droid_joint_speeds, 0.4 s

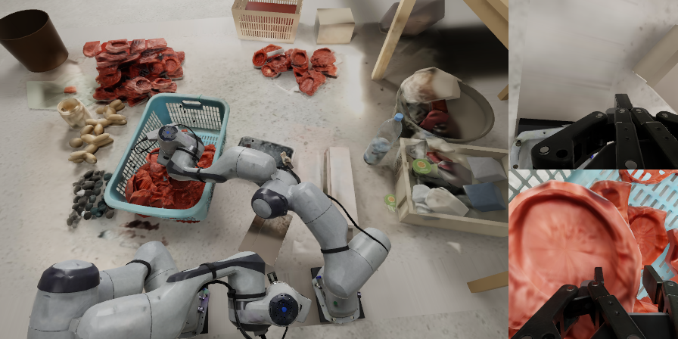R joints 37 67 29 -44 -39 126 -142, 593 358 156, 33 21 -92, 42 -90 -6, 45. L joints -61 -35 -45 -158 -12 130 -19, -38 -51 210, 26 -3 -97, 94 26 24, 0. Camera -189 11 1248, 53 -2 -85, -8 -100 -3

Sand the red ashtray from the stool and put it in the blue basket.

[0.00, -0.03, -0.03, -0.04, 0.03, 0.03, 0.00, 0.50, 0.00, 0.00, 0.00, 0.00, 0.00, 0.00, 0.00, 1.00]
